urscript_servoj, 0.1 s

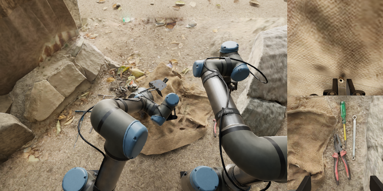R joints -89 -90 -97 -92 80 22, 450 -474 282, -14 -21 -97, -32 -92 24, 87. L joints -128 -125 -102 -32 101 133, 467 -166 21, 24 5 -97, -18 98 1, 17. Camera -112 -24 1110, 55 0 -83, -1 -100 -1
servoj([-1.5547, -1.5795, -1.7014, -1.6036, 1.3916, 0.3772]) # right
rq_move(1) # right
servoj([-2.2298, -2.1761, -1.7866, -0.5585, 1.7663, 2.3259]) # left
rq_move(206) # left

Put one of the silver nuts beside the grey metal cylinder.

rq_move(0) # right
servoj([-2.2276, -2.1774, -1.7873, -0.5566, 1.7660, 2.3283]) # left
rq_move(192) # left
